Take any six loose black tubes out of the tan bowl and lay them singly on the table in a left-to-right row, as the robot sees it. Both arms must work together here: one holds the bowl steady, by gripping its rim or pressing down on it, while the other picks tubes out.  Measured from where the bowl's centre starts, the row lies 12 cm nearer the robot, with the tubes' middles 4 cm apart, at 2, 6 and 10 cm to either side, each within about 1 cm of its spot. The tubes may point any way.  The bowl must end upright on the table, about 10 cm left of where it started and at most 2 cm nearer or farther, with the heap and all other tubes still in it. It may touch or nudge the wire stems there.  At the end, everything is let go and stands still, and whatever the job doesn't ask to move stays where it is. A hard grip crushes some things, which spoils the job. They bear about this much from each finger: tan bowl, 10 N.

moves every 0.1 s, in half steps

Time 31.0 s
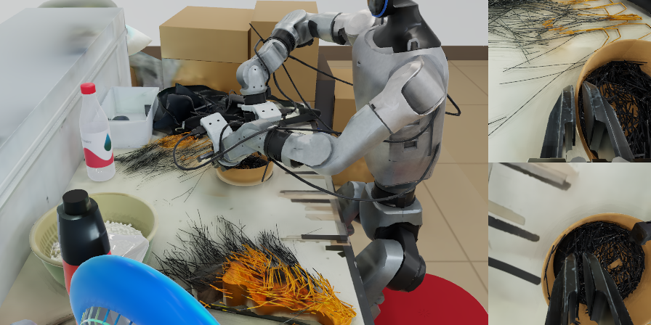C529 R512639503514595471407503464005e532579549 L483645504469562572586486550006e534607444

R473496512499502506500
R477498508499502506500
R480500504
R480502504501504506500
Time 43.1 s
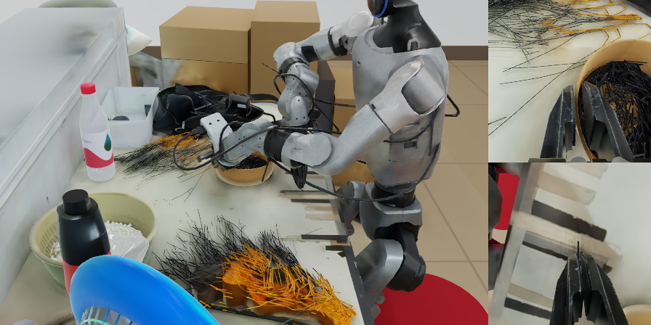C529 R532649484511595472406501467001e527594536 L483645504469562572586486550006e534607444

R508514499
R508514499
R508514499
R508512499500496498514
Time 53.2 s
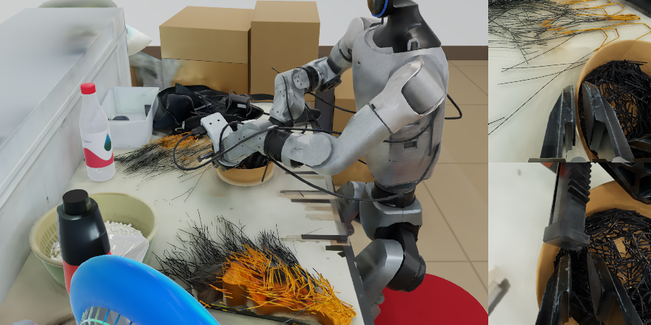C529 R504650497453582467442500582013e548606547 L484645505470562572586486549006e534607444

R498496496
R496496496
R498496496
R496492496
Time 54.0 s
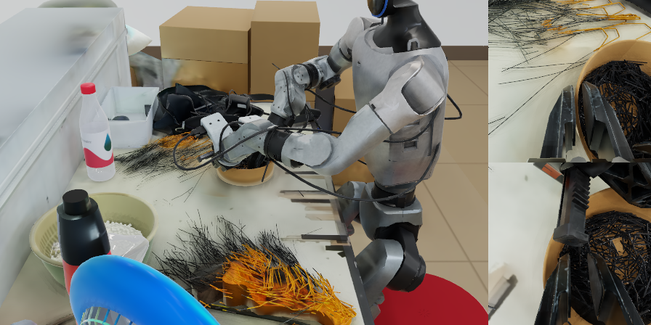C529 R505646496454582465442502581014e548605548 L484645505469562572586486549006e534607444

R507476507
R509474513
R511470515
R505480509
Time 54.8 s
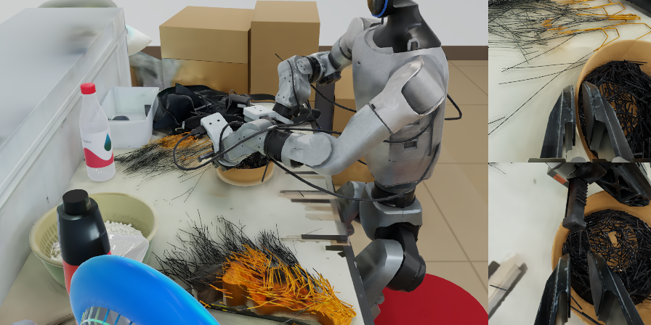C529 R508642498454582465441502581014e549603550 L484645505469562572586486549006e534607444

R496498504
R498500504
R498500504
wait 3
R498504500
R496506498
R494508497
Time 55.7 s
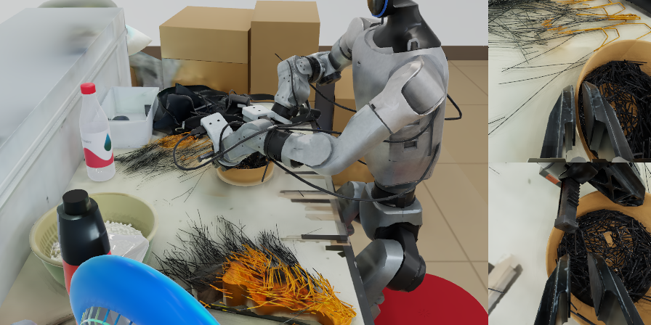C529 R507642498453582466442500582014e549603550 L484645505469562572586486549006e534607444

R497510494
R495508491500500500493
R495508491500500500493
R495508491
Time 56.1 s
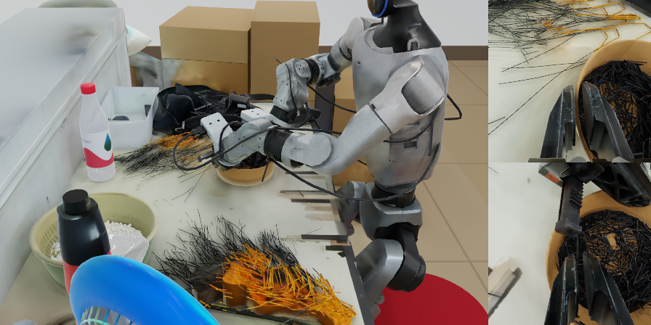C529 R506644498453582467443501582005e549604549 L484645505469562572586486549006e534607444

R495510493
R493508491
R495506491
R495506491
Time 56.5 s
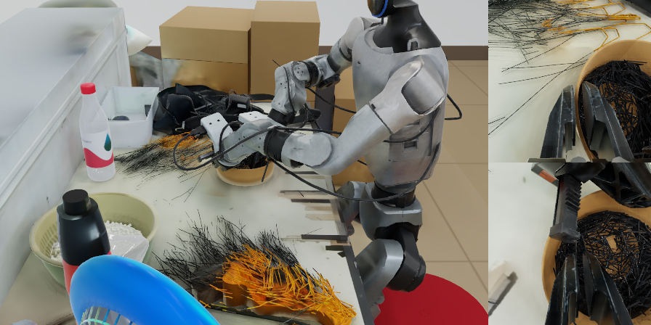C529 R505645497453582467443500582005e548605548 L484645505469562572586486549006e534607444

R495506491
R495508491
R495508491
R497506492
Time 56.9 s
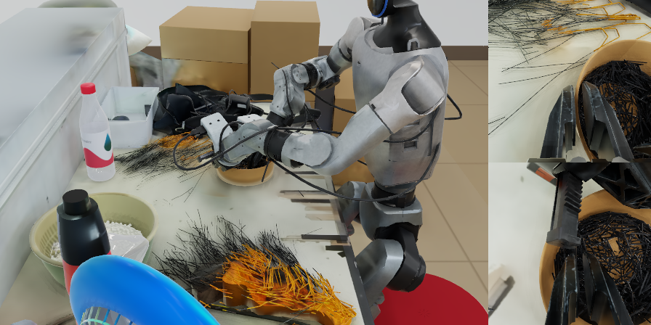C529 R504647497453582467443500582005e548605548 L484645505469562572586486549006e534607444

R499502494
R499498494
R499498492
R501498494
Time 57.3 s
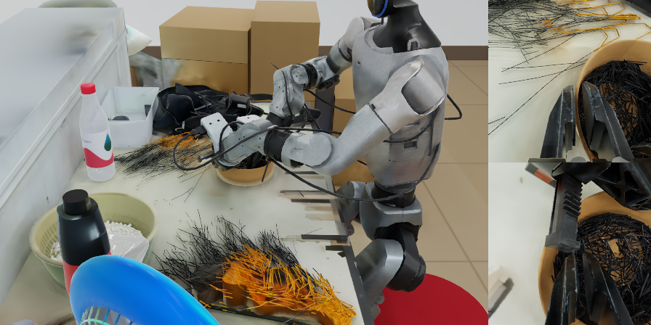C529 R504647497453582467443500582005e548605547 L484645505469562572586486549006e534607444

R501500494
R500500496
hold
hold
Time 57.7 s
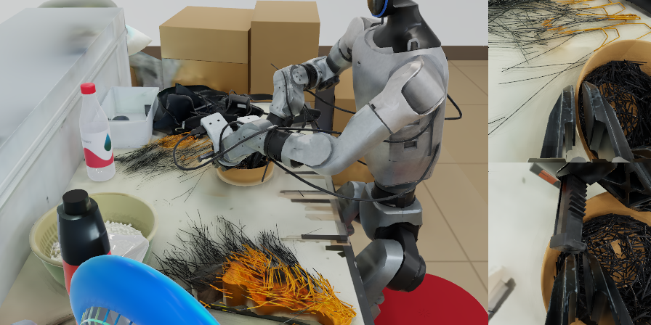C529 R504647496453582467442500582005e547606547 L484645505469562572586486549006e534607444

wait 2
R500502500
R500504500
R500506500
R500508500
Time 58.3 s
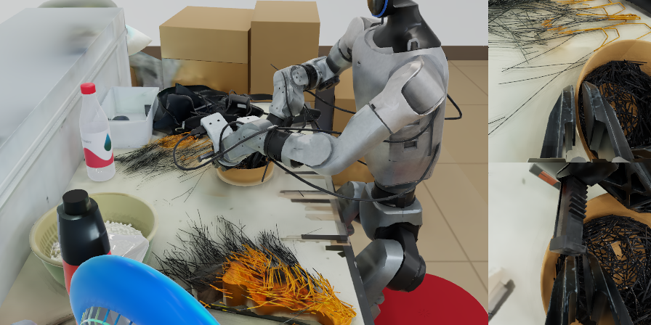C529 R504647496453582466442500582005e547606547 L484645505469562572586486549006e534607444

R500510500
R502510502
R504510502
R506510503
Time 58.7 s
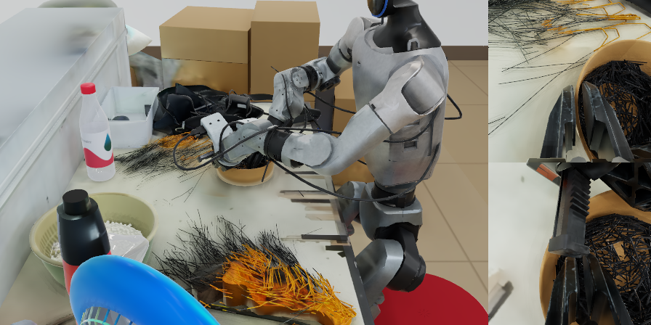C529 R504648496453582466442500582005e548606547 L484645505469562572586486549006e534607444

R504508504
R504506504
R506506505
R506506505
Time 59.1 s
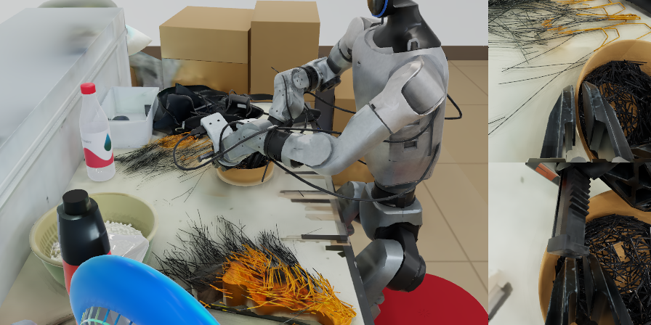C529 R503649496452581466442501582005e548606547 L484645505469562572586486549006e534607444

R506506505
R506506505
R504506502
R504506502
R504504502
R504504502
R504504502
R502504502
R502502502
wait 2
R500498502
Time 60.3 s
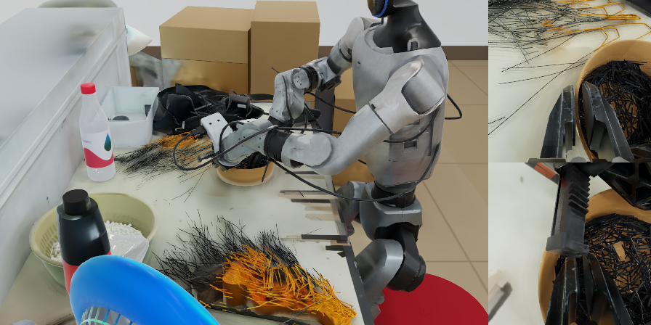C529 R503649496452581466443501582005e548606547 L484645505469562572586486549006e534607444

R498498502500500500496
R500500500
hold
hold
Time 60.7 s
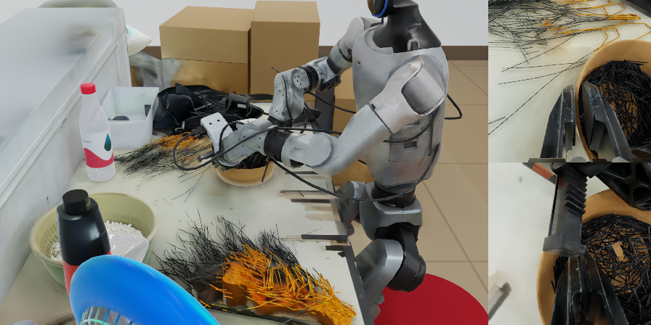C529 R503649496452581466443500582000e548606547 L484645505469562572586486549006e534607444

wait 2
R500494500500500500508
R500490498
R504480500
R508470503
R504470500
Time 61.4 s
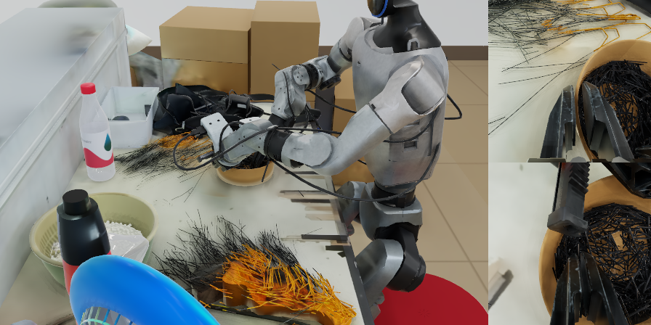C529 R506648498456584468442500581001e548605548 L484645505469562572586486549006e534607444

R498462498493500505500
R498460500493500505500
R502458502493500505500
R498466496493502505500
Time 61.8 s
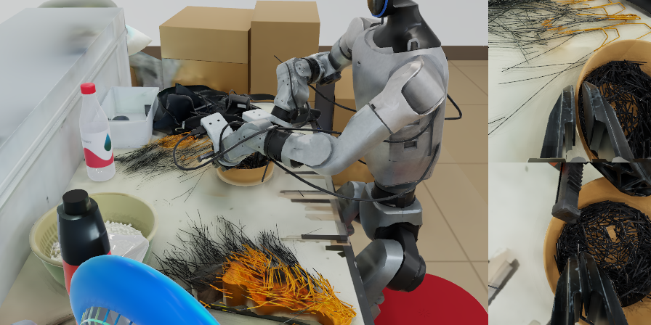C529 R508644499456584468441501581001e549603550 L484645505469562572586486549006e534607444

R493476491493502507500
R491482491493502507500
R489484491495502506500
R485482491495502508500
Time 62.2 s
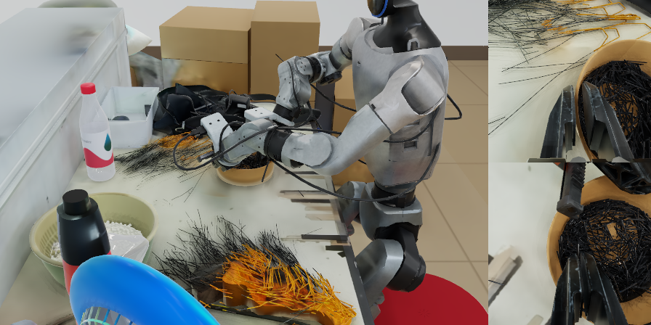C529 R509644499456584467441501581001e550603551 L484645505469562572586486549006e534607444

R485482491495502508500
R491488493496502504500
R492492495
R496496496
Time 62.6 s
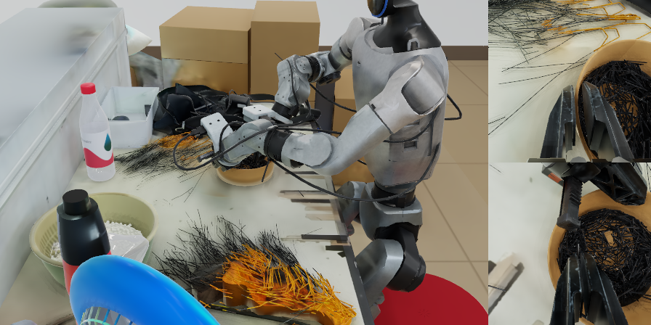C529 R507642498454582466442501581001e549603550 L484645505469562572586486549006e534607444

hold
hold
hold
hold
R508490503500498500500
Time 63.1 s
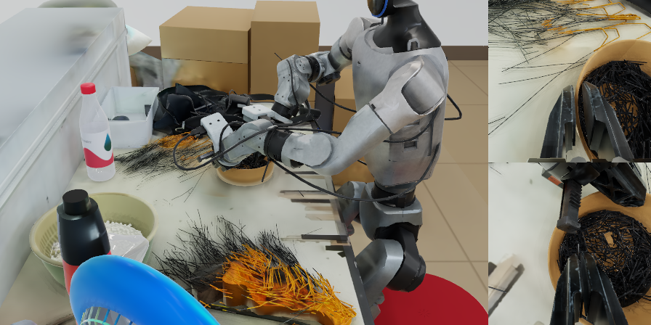C529 R507641498454582466442501582001e549603550 L484645505469562572586486549006e534607444

R516482505
R524476506500496500500
R528476507
R522482504500496500500
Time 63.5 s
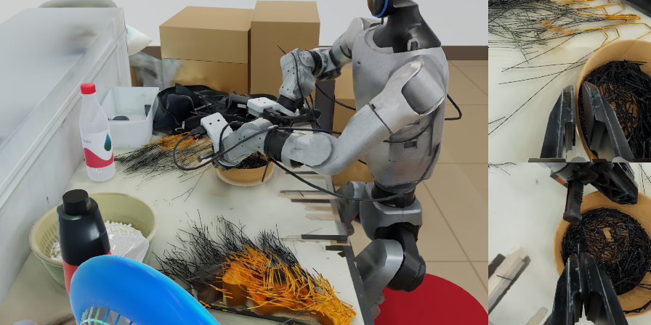C529 R510637499454582465441501581001e550601552 L484645505469562572586486549006e534607444

R524490498500490500500
R529498493500484500500
R533500491500480500500
R531500491502480500500
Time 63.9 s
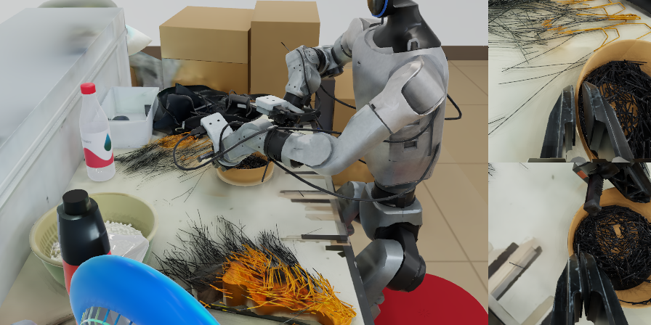C529 R515636498457581461434502576001e551600554 L484645505469562572586486549006e534607444

R531502491502480500500
R535506491502478500500
R537508491502478498500
R535508491504480498500
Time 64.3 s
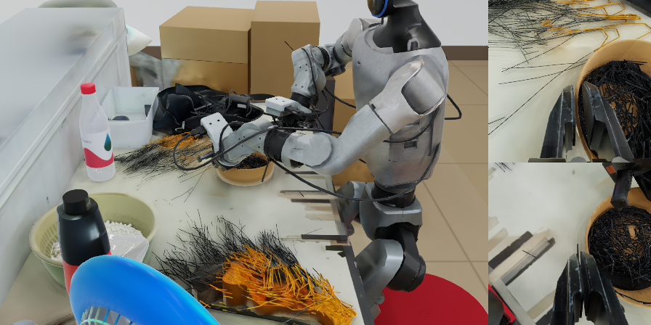C529 R520636496461581456426501567001e553600554 L484645505469562572586486549006e534607444

R535512491502480498500
R535518493502478498500
R535522493502478500500
R531520495504480500500
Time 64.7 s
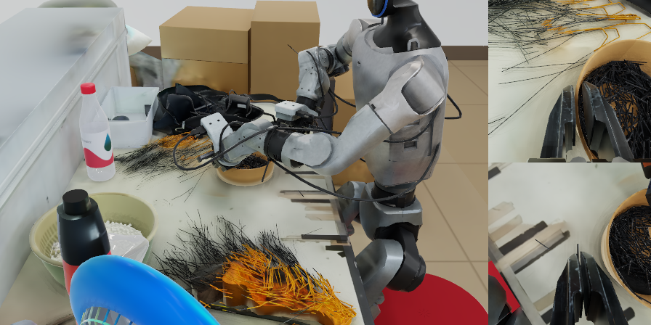C529 R524638494466581452419502559001e554600555 L484645505469562572586486549006e534607444

R528522497502480500500
R526524496502480498500
R524526498502482500500
R524522496500484500500
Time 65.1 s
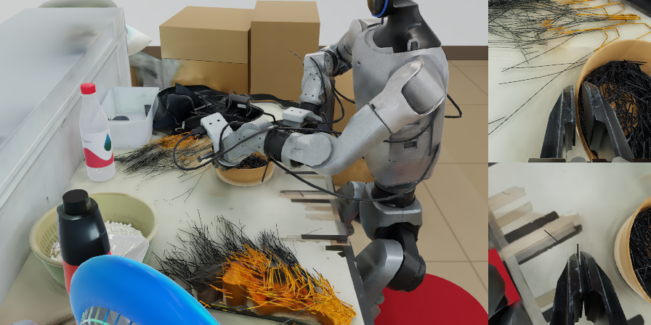C529 R528641493471581449413501550001e556600555 L484645505469562572586486549006e534607444

R522522498500486500500
R518514498500490498500
R514516499502494498500
R512520501
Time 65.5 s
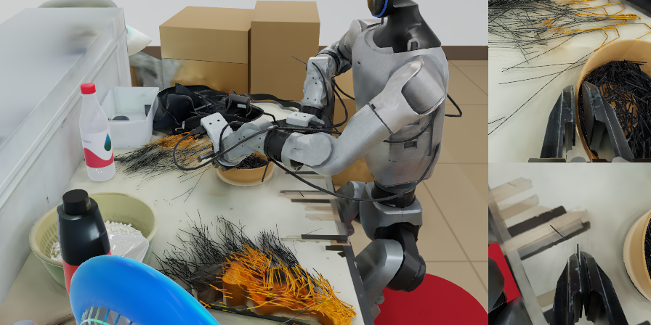C529 R530643493474581447411500545001e557599556 L484645505469562572586486549006e534607444

R510522501e498494504
R512520499500496498500e498492504
R512518499
R510516499
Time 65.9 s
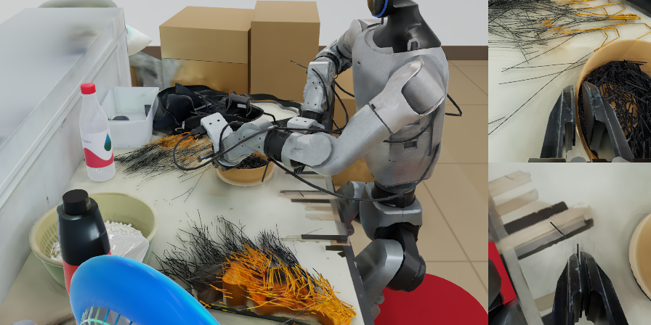C529 R530646493474581447410500544001e557598556 L484645505469562572586486549006e534607444

R512514501
R512514499
R512514499
R512516499
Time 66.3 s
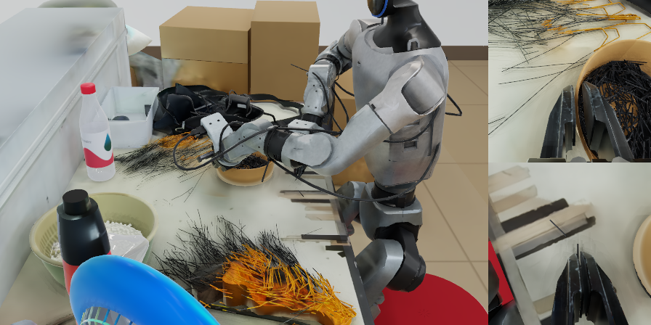C529 R531648493474581447410500544001e557599556 L484645505469562572586486549006e534607444

R512516501500496496500
R512516499
R512514501
R510514501
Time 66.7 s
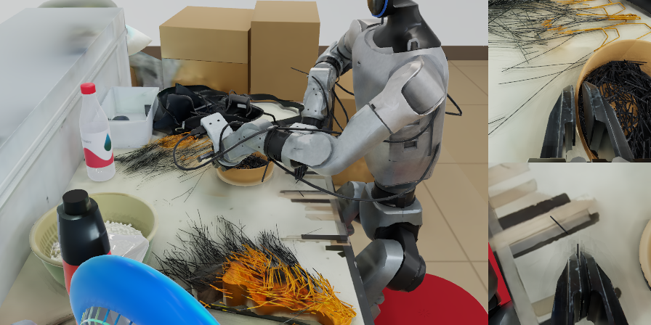C529 R531650493475581447410500543001e557599556 L484645505469562572586486549006e534607444

R510512499
R510510501
R510508499
R510506501500498498514
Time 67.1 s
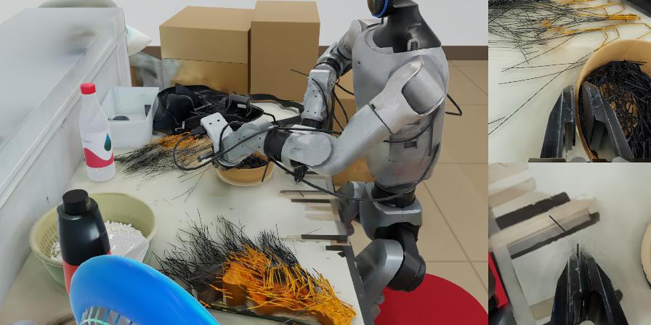C529 R531651493475581447410500543001e557600556 L484645505469562572586486549006e534607444

R512506501500498498514e496494502
R512506501500498498508
R512506501
R508502499
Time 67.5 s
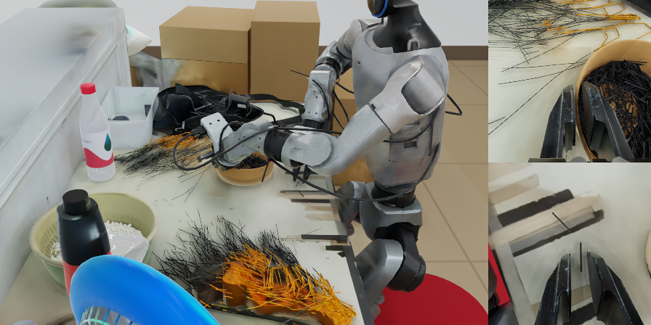C529 R532652493476581446409501542014e557599556 L484645505469562572586486549006e534607444

R504502500
R504502500
hold
hold
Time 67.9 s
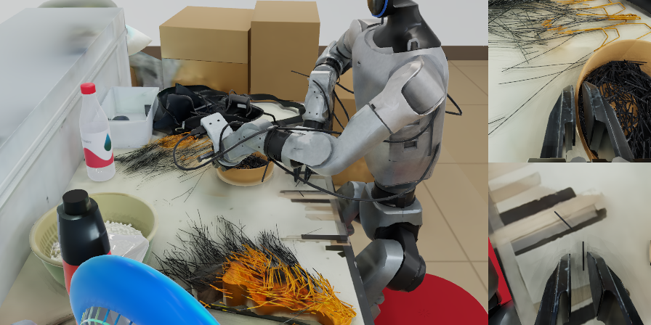C529 R532652493477581446409501541014e557599556 L484645505469562572586486549006e534607444

hold
hold
R498488500
R498476502502496500500
R496466502502494502500
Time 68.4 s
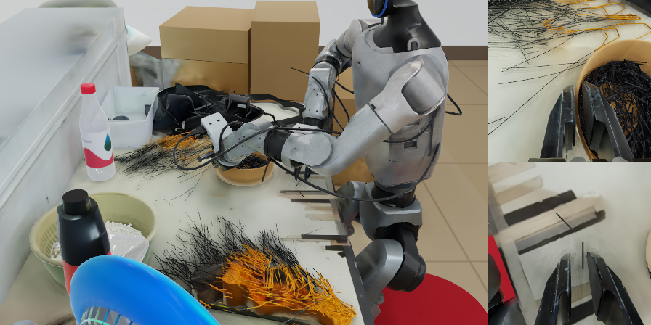C529 R532650493477581446409501541014e557598557 L484645505469562572586486549006e534607444

R496464502502494502500
R498476500
R496480502504484502500
R492480503508472505500
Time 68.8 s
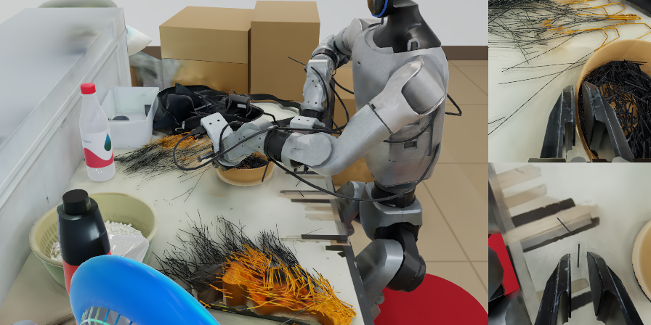C529 R531645493480582446406499535014e554595557 L484645505469562572586486549006e534607444

R487478507511462507500
R489480509513460507500
R489482511513462507500
R489484511512462505500
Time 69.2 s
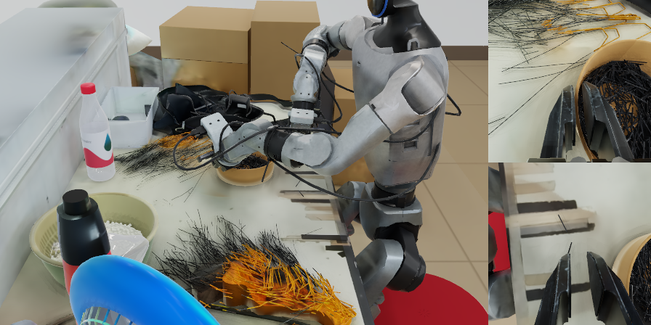C529 R530641495489585448401494511014e547589557 L484645505469562572586486549006e534607444

R485484513512462505500
R481484512511460507500
R479486514511460509494
R477488514511462509494
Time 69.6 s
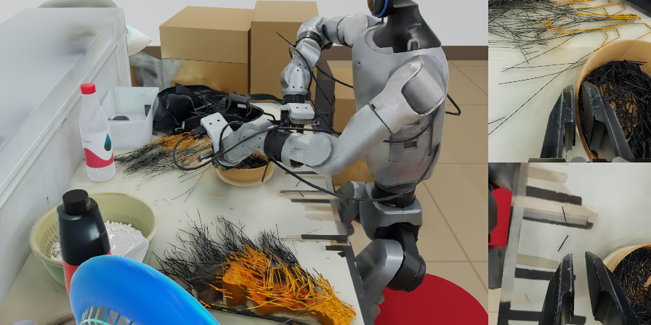C529 R528638496498587451401491488010e544584557 L484645505469562572586486549006e534607444

R474490516513462509500
R472492515513462509500
R470494517513462509500
R470496519511460509500
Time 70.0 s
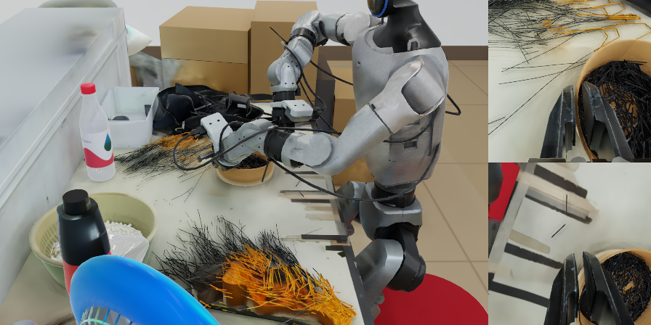C529 R524637499506591458408489461006e541581556 L484645505469562572586486549006e534607444

R468498519511460509500
R468498517511460511500
R466498517513462511500
R466498517513462511500
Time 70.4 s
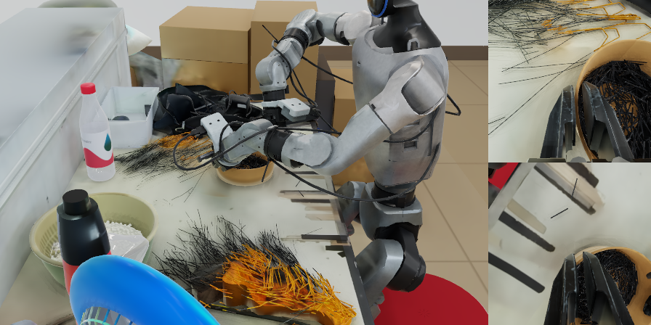C529 R521637501512593467421489439006e538580554 L484645505469562572586486549006e534607444

R466498517511460511500
R466498517511460511500
R466496517511460511500
R464496517513462511500
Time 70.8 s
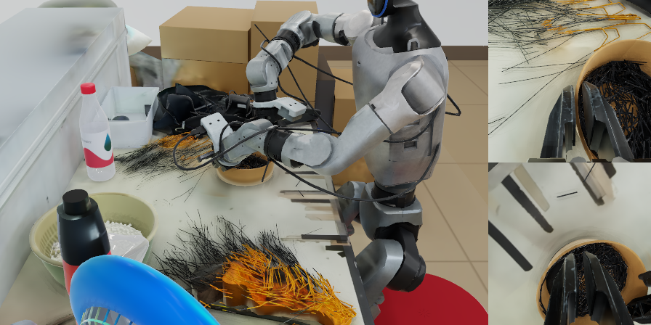C529 R517638504515596476440490421006e535580552 L484645505469562572586486549006e534607444

R464496517513462511500
R464496517511462511500
R464494517511462509500
R464494517511462509500
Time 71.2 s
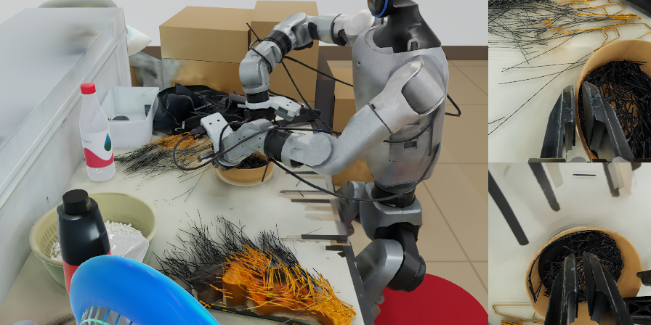C529 R513638506516598485459493409006e532580549 L484645505469562572586486549006e534607444

R464494517511462511500
R466494519511462511500
R464494519511462511500
R462492519511464511500
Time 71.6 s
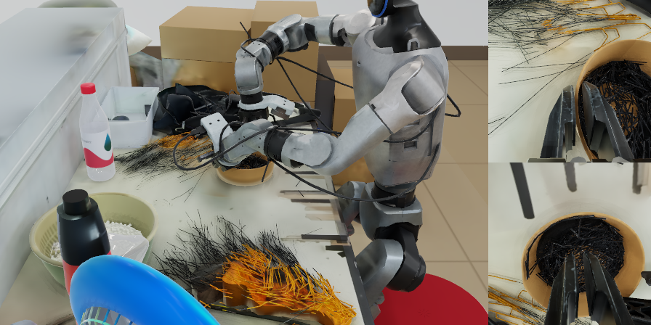C529 R509638509515599495483498402006e528580545 L484645505469562572586486549006e534607444

R464500517507478509500
R469506513503492506500
R471510509
R473508508
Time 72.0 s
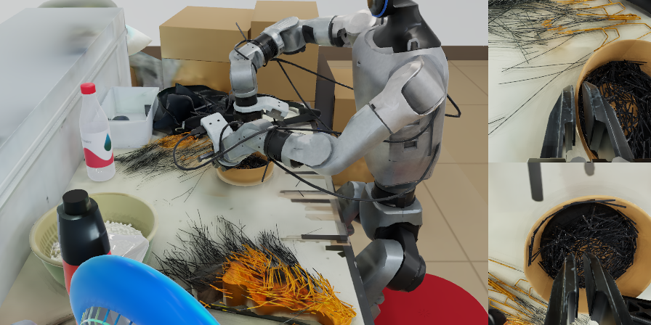C529 R505640512513599500493501400006e526581543 L484645505469562572586486549006e534607444

R475508508
R477506506
R478506504
R482506502
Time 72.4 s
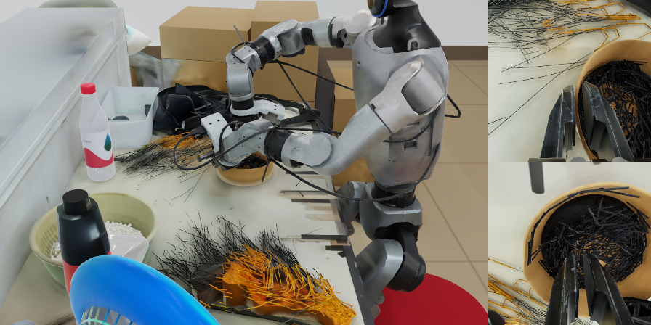C529 R504643513513599500493501400006e526582541 L484645505469562572586486549006e534607444

R486506501
R488504501
R486502499
R486502499
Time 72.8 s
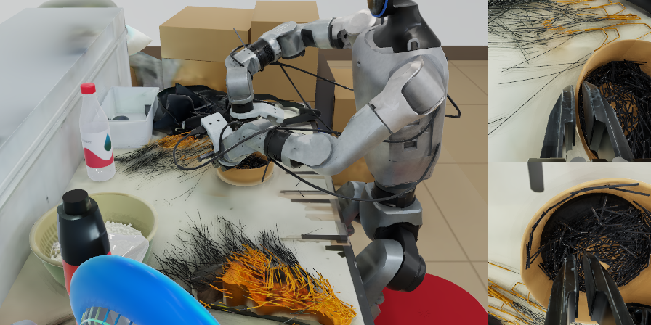C529 R504645513513599500493501400006e526583541 L484645505469562572586486549006e534607444

R488504497
R488504499
R486504499
R486500499
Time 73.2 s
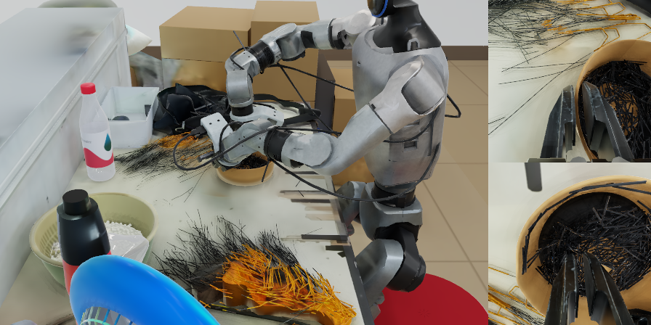C529 R504647513513599500493501400006e526584540 L484645505469562572586486549006e534607444

R488500499
R488502499
R488504499
R486504497
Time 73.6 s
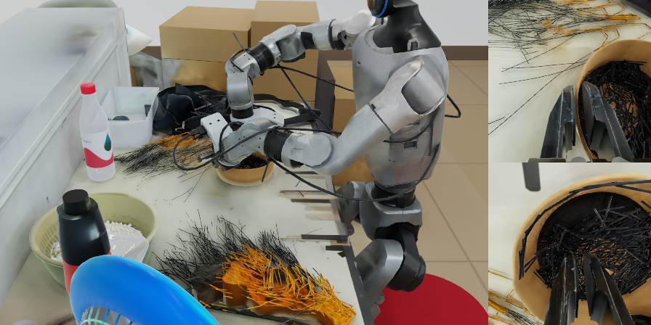C529 R504648513513599500493501400006e526585540 L484645505469562572586486549006e534607444

R488500499
R488498499
R488494499
R486494499
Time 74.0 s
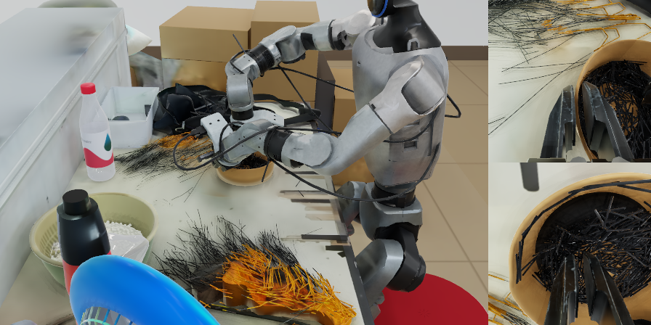C529 R504649513513599500493501400006e526585540 L484645505469562572586486549006e534607444

R486494499
R486492499
R488492497
R492494497
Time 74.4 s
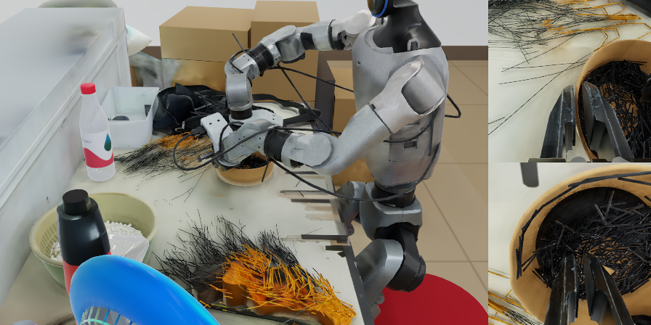C529 R503649513512599500493501400006e526585539 L484645505469562572586486549006e534607444

R494496497
R496498498
hold
hold
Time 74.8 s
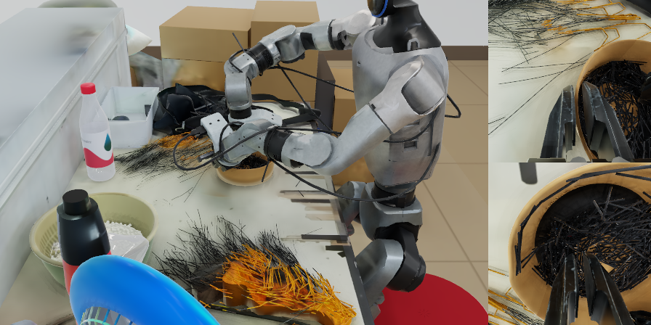C529 R502648513511599500492501400006e525585539 L484645505469562572586486549006e534607444

hold
R502500502
R502498502
R502502502
R502504502
R502506502
